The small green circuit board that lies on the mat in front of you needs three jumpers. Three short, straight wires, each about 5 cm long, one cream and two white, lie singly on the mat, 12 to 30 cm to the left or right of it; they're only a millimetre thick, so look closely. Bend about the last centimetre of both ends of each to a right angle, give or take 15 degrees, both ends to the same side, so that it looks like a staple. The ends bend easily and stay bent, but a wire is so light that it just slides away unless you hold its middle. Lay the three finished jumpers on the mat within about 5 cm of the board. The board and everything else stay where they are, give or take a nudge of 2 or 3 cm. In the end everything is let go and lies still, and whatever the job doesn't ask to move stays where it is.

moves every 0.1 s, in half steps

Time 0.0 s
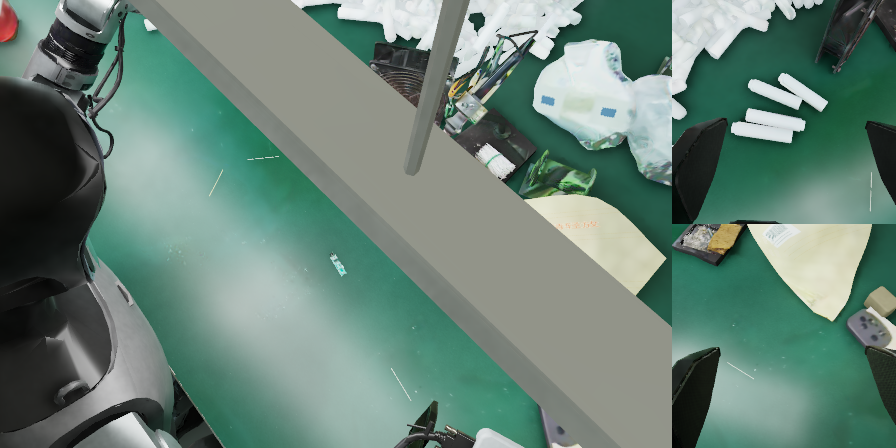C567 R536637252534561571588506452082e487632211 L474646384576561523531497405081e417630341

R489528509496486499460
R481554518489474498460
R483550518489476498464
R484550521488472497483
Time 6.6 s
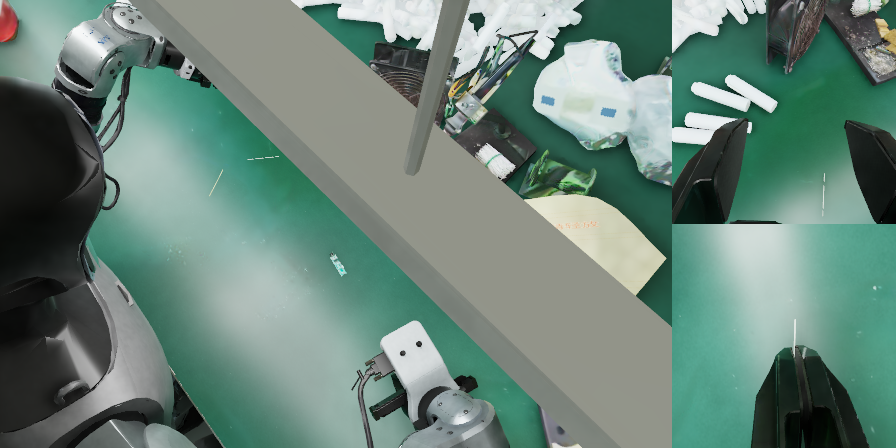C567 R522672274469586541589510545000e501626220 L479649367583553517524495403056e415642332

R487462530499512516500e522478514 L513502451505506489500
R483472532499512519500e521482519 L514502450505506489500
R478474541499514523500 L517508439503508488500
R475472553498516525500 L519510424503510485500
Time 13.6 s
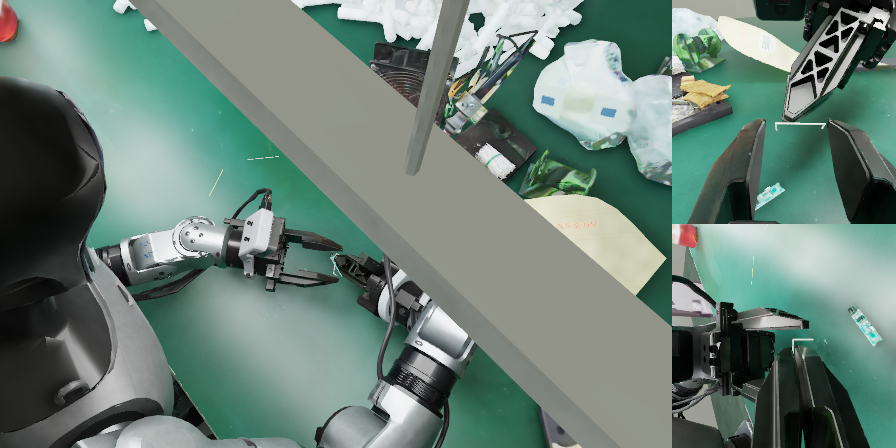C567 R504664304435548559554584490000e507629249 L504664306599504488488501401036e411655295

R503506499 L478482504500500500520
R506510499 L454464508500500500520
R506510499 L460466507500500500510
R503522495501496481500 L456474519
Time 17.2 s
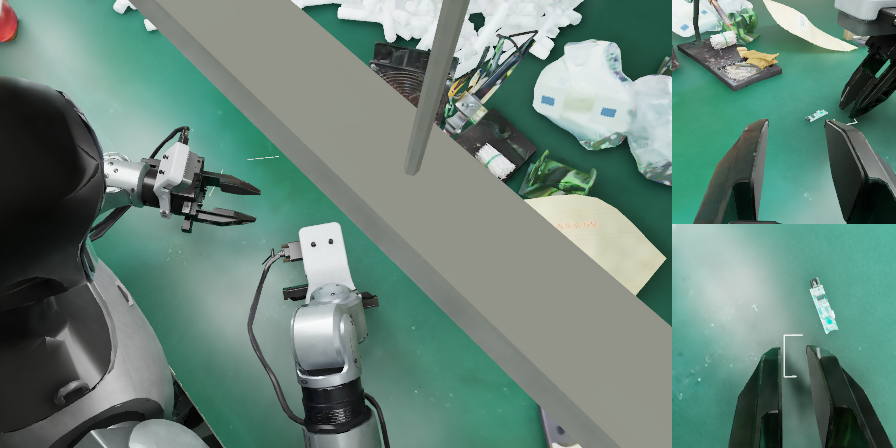C567 R501673301491587549599502515020e500637241 L477661325598516490490499401032e392645302

R501452488533504505540 L490526565501490532500
R504440486545506504528 L489532574501490539500
R505436489551506503509 L487532573499488540500
R505438489552506501500e464482402 L488532569499488540500
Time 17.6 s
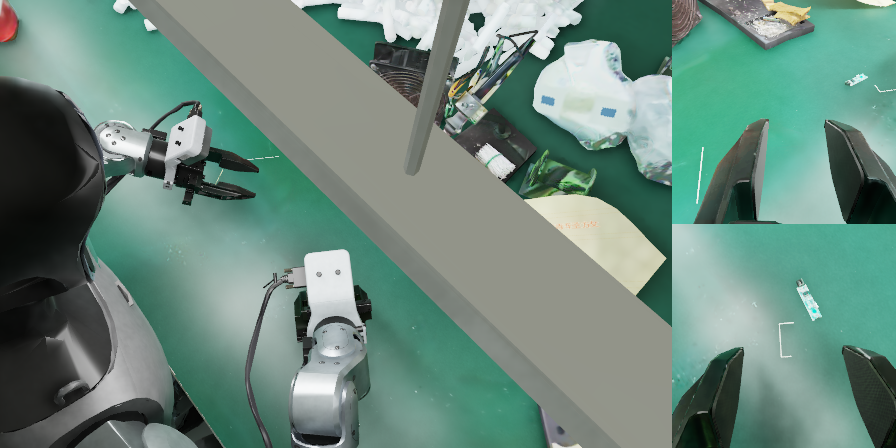C567 R502667295493573567600501509055e495637226 L475667336592538494494499400032e393644311

R509440489553506499500e456478408 L487534566500486543500
R507444493555504501500 L488532562500486543500
R509448494552504501500 L488530554499488540500
R514462497537504496500 L490522537498490528500
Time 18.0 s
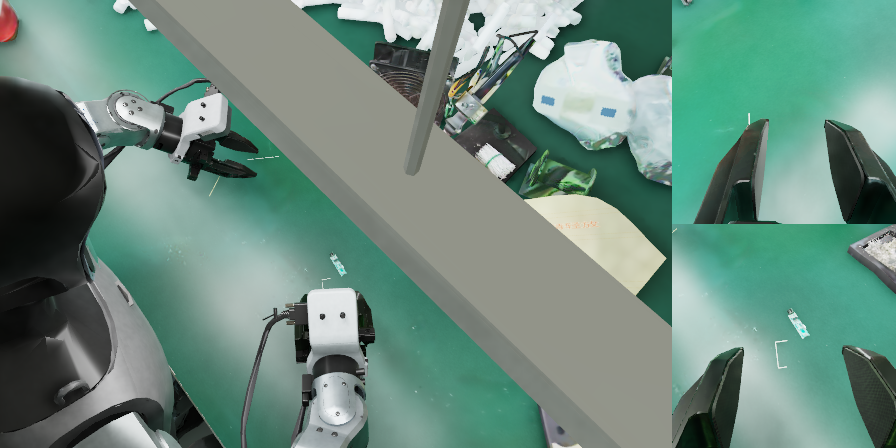C567 R503660292495551586600502504055e485635213 L473672346581559500500499400032e397642321

R512470493533504498500 L493522529499490526500
R506478492532504499500 L494518527501492527500
R505482489531506501500 L496516528501492527500
R503486495520502499500 L494512520501494517500
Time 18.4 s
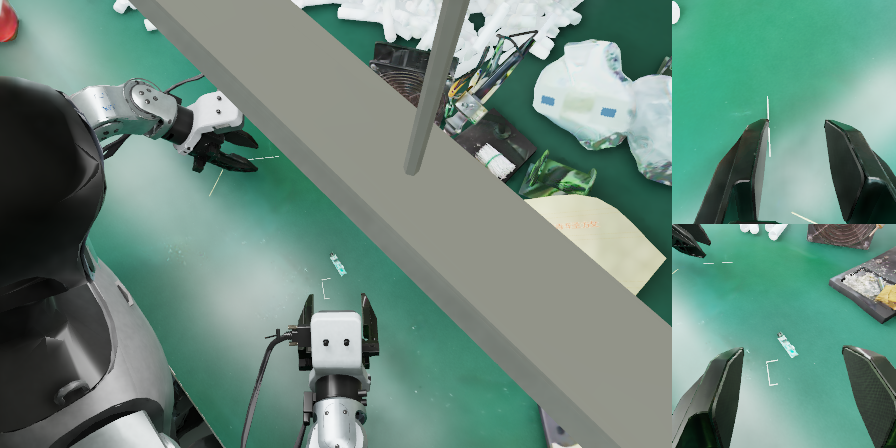C567 R504657290499535594600501501055e478635209 L473675349571570502504498400032e401641326

R502490494519502501500 L496510517501494517500
R500492493521502502500 L498508521502494518500
R501492491523504501500 L500508522503492521500
R501492491522502500500 L497510519503492521500
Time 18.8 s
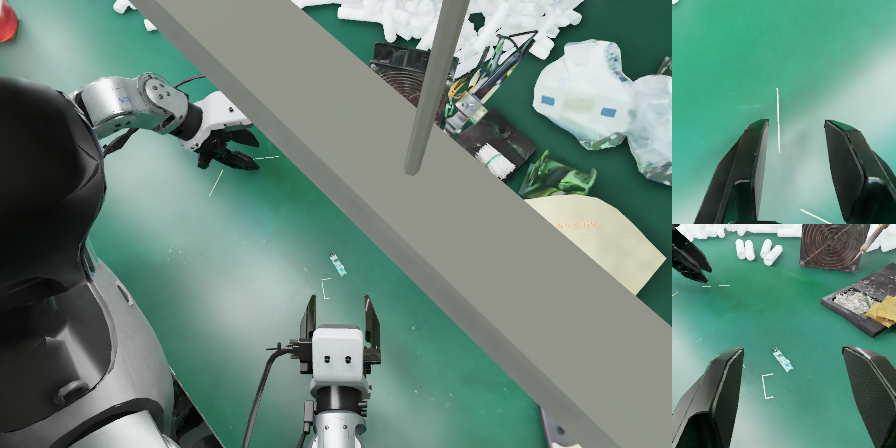C567 R505656289501523597600501499055e474637209 L472677351563577503506499400032e405640330

R499494490529504503500 L499510516503492528500
R499494490538506504500 L499510516503490535500
R498498492529506503500 L497508512501492527500
R493502496513500502500 L491508506500494514500
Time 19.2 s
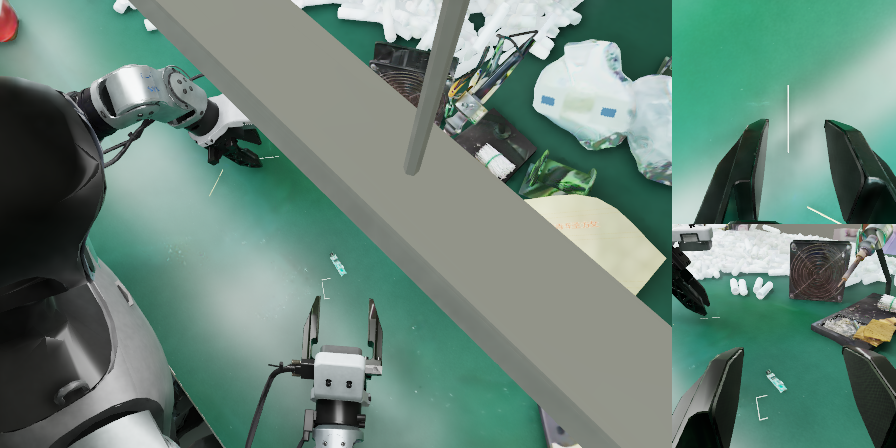C567 R506655288505505600600502494055e469640212 L473678353551586506509501400032e412639334

R491504496 L494502506501496506500
R491504499 L502496508
R491502499 L506494509
R491502499 L509492508
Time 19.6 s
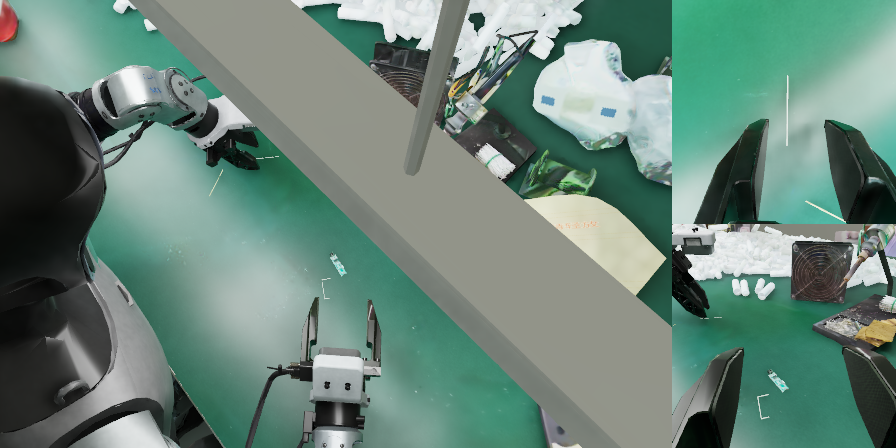C567 R505655288505504600600502495055e469640212 L471679352548587506510501401032e413639334

R494502498 L504494508
R496500499 L501496506
L501496506
L502496504
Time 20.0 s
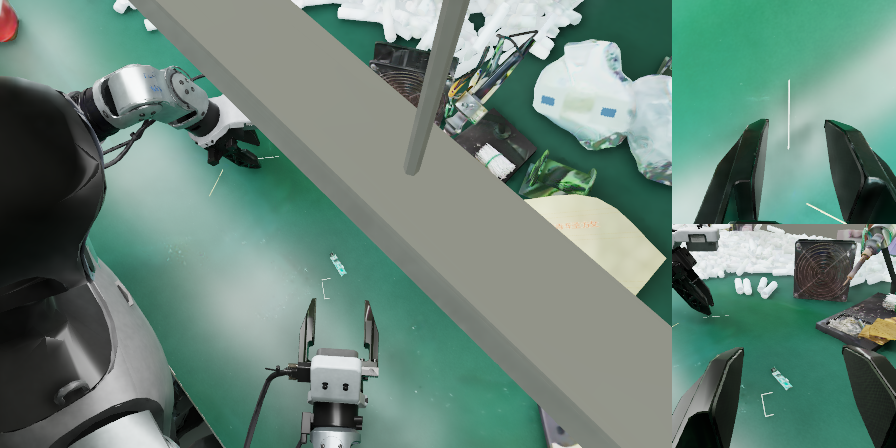C567 R505656288504504600600502496055e469640212 L472679353549587506510501401032e413639334

hold
hold
hold
hold
L503506502500500500483
